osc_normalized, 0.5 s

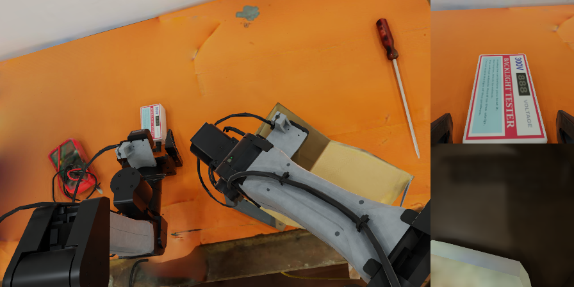R 317 -49 59, 26 -24 -94, -70 -71 -1, 33. L 457 201 28, 95 -6 -30, -7 -100 0, 80. Camera 151 -35 713, 35 13 -93, -17 -96 -20

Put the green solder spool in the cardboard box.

[-0.002, 0.001, -0.004, -0.006, 0.000, 0.000, 0.73, 0.000, 0.000, 0.000, 0.000, 0.000, 0.000, -0.64]
